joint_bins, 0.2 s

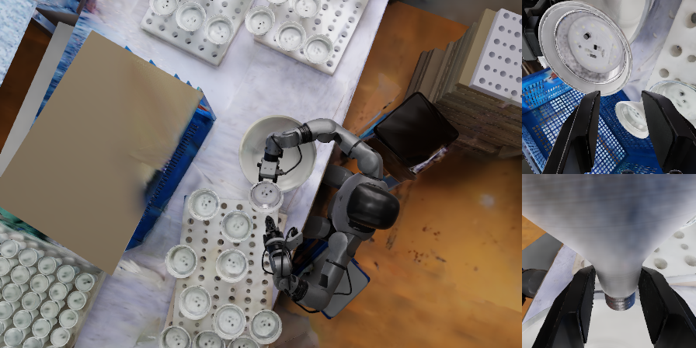R joints -71 -34 43 20 41 28 69, 304 42 208, -18 87 -45, 98 18 -4, 32. L joints -53 99 -22 -5 -25 -43 -68, 258 153 299, 41 -58 -70, -29 65 -71, 33. Camera 297 104 1504, 3 -8 -100, -94 -34 0

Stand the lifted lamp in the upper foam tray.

127 129 128 131 128 126 130 0 128 128 128 128 128 128 128 107
